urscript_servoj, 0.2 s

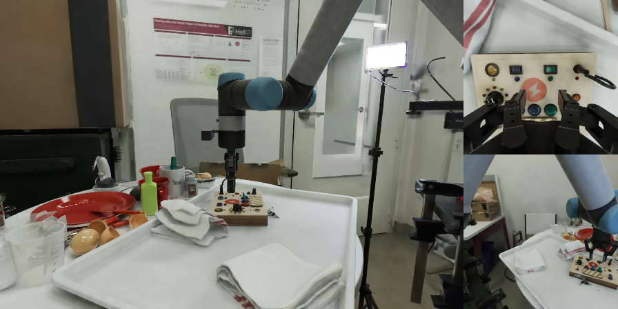R joints -212 -51 107 -146 -90 -53, 570 -196 81, 1 -1 -100, 37 -93 1, 43. Camera 270 493 296, 39 -90 -17, -92 -40 0
servoj([-3.6952, -0.8917, 1.8688, -2.5543, -1.5764, -0.9302])
rq_move(127)

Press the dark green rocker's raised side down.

servoj([-3.6725, -0.8670, 1.8468, -2.5573, -1.5765, -0.9174])
rq_move(128)
